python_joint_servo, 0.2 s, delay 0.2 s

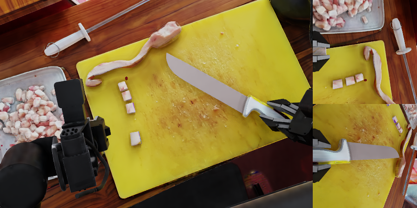R joints 63 -71 -7 -129 -37 9 -2, 227 -251 58, 50 47 -72, 69 -73 0, 30. L joints 8 30 -13 -131 95 66 77, 303 158 84, 41 -5 -91, -9 -100 2, 14. Camera 163 45 836, 19 -5 -98, -25 -97 0
right.servo_j([1.097, -1.241, -0.114, -2.255, -0.654, 0.153, -0.029])
right.gripper.move(0.030)
left.servo_j([0.141, 0.527, -0.220, -2.279, 1.657, 1.157, 1.347])
left.gripper.move(0.014)

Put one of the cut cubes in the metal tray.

right.servo_j([0.961, -1.225, 0.033, -2.194, -0.624, 0.135, -0.019])
right.gripper.move(0.000)
left.servo_j([0.276, 0.725, 0.040, -2.261, 1.576, 1.179, 0.990])
left.gripper.move(0.013)
